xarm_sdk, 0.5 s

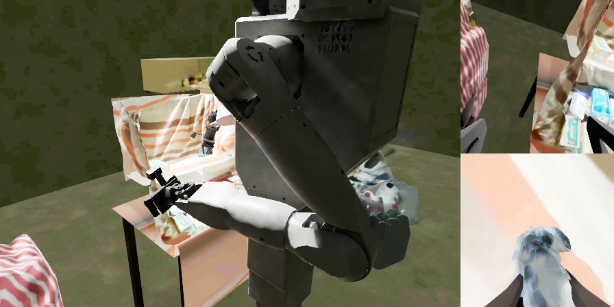R 768 -322 72, 23 20 -95, 78 -62 6, 33. L 362 234 161, 93 -4 -36, 7 -95 30, 89. Base. Head 0 54. Camera -453 701 644, 66 -67 -34, -71 -70 0
right.set_servo_cartesian([767.9, -321.6, 71.6, 176.5, -17.7, 52.6])
right.set_gripper_position(310)
left.set_servo_cartesian([361.6, 234.0, 161.3, 140.2, -61.8, 40.8])
left.set_gripper_position(843)
base.move(0.0, 0.0, 0.0)
head.move(0.0, 54.3)

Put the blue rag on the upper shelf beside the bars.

right.set_servo_cartesian([783.8, -365.2, 78.5, 173.6, -18.7, 36.0])
right.set_gripper_position(0)
left.set_servo_cartesian([361.6, 234.0, 161.1, 140.1, -61.9, 40.9])
